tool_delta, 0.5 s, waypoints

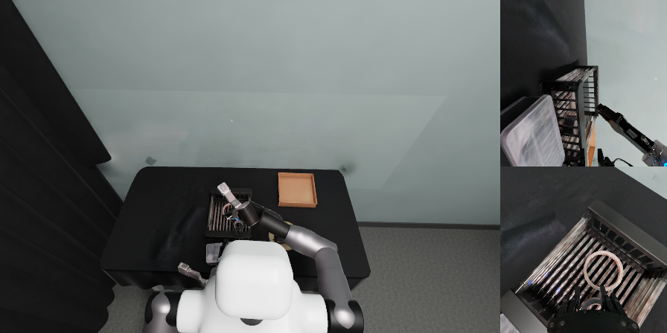R -101 1108 615, -36 79 49, 80 -1 60, 29. L -103 1115 458, 10 28 96, 3 -96 28, 21. Camera 1234, 0 78 63, 100 -1 0

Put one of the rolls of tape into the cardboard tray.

R498500520500500500498 L500500500500500500499
